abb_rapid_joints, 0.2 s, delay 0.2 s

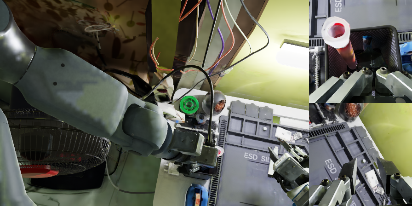R joints -124 -21 35 134 40 -9 33, 362 -185 120, 67 37 -65, 74 -43 52, 30. L joints 143 58 -71 -122 -71 17 -5, 286 -37 70, 5 -54 -84, -100 0 -6, 0. Camera 102 56 974, 33 8 -94, 24 -97 0
T_ROB_R: MoveAbsJ [-124.1,-20.8,34.7,134.3,40.3,-9.0,33.2], vmax, fine, tool0;
T_ROB_R: g_MoveTo 30.1;
T_ROB_L: MoveAbsJ [143.2,57.8,-70.9,-121.7,-71.4,16.9,-5.1], vmax, fine, tool0;
T_ROB_L: g_MoveTo 0.0;

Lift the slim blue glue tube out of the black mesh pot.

T_ROB_R: MoveAbsJ [-122.1,-20.9,21.5,128.5,5.3,-3.7,43.3], vmax, fine, tool0;
T_ROB_L: MoveAbsJ [143.2,57.9,-70.9,-121.5,-71.4,16.9,-5.1], vmax, fine, tool0;
